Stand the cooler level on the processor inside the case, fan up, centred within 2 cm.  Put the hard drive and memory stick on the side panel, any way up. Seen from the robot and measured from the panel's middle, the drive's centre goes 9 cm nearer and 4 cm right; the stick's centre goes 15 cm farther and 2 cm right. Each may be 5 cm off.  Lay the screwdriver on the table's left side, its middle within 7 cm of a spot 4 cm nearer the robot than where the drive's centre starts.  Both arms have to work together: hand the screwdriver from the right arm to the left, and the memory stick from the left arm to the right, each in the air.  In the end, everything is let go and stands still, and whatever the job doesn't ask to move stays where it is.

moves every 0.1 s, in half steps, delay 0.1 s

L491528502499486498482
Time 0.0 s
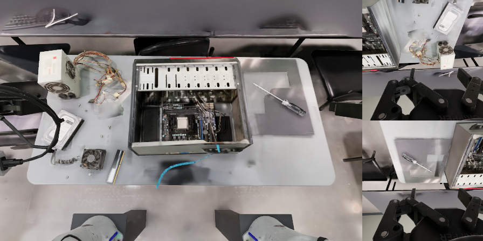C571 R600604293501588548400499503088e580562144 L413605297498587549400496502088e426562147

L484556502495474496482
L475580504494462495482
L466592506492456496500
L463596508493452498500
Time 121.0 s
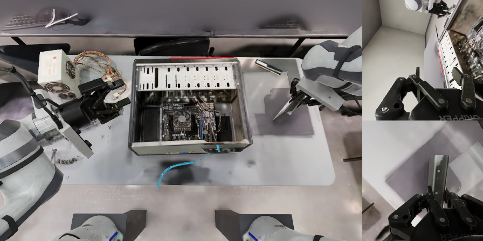C571 R617676327493599488425503566025e587544242 L467622314584512552502597476070e430537190

R496524505505500504490
R496518505504500505490
R495514506504500505490
R494510505504500505490
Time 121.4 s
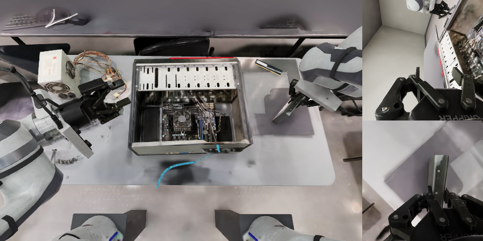C571 R617678327493599488425503567025e586544243 L467622314584512552502597476070e430537190

R495508506505500504490
R495508506505500504490
R495508506505500504490
R495508504504500505490
R495508504504500505490
R497508502
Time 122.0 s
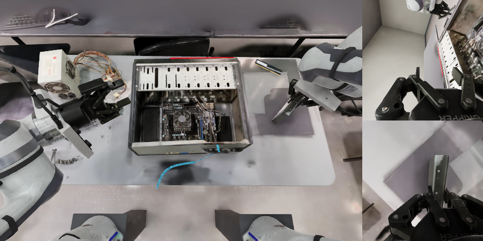C571 R617678327493599489426503567025e586544243 L467622314584512552502597476070e430537190

R497506502
R497506502
R498506501
R498504501
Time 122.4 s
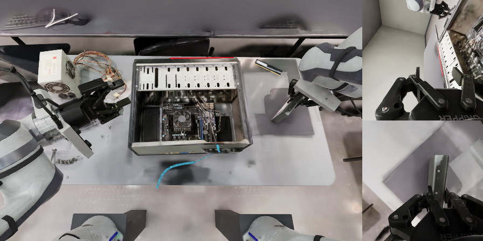C571 R617678327492599489426502567025e587545243 L467622314584512552502597476070e430537190

R498504501
hold
hold
hold
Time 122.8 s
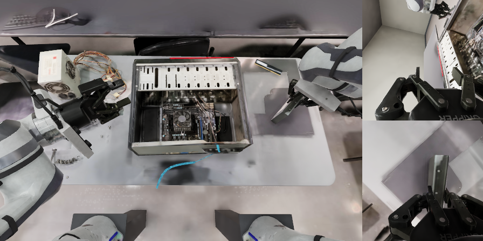C571 R617679327492599489426501567025e587545243 L467622314584512552502597476070e430537190

hold
hold
hold
hold
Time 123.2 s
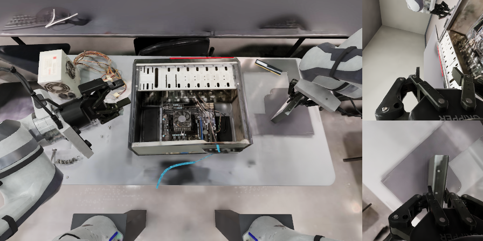C571 R617679328492599490425500567025e587545244 L467622314584512552502597476070e430537190

R499506498
R499508498
R499508498500500500540
R499508496500500500540
R499508496500500500540
R499508496500500500537
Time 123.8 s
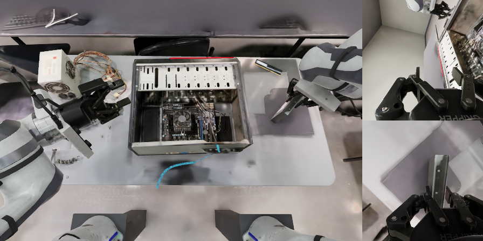C571 R617679328491599491425500567047e587545244 L467622314584512552502597476070e430537190

R499508496500500500523
R499506496498500501510
R498506494
R499506493
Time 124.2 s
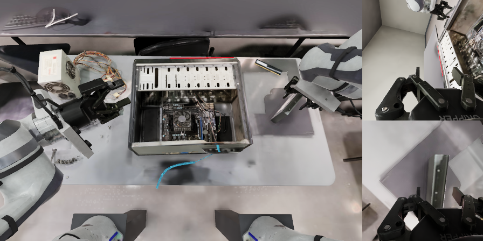C571 R617679328491599491425499566070e587545243 L467622314584512552502597476070e430537190

R499506493
R499506493
R498506494
R498506494
R498506494
R499482496
R499456496
R499430496
R501406494
R504392492
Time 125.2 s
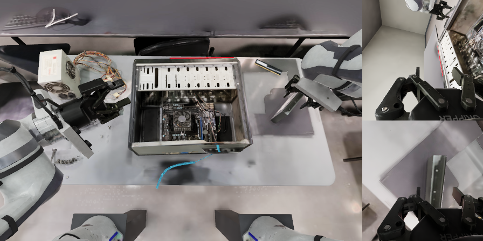C571 R616674329489599492425497566070e587543241 L467622314584512552502597476070e430537190

R509388488496502495500
R512390486495502494500
R513396485494504492500
R513424485494504492500
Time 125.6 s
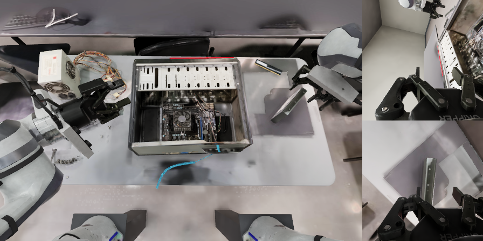C571 R615660329487599493424495565070e588540234 L467622314584512552502597476070e430537190

R515452486493504491500
R516476485493504491500
R516488485493504491500
R517490487493504491500
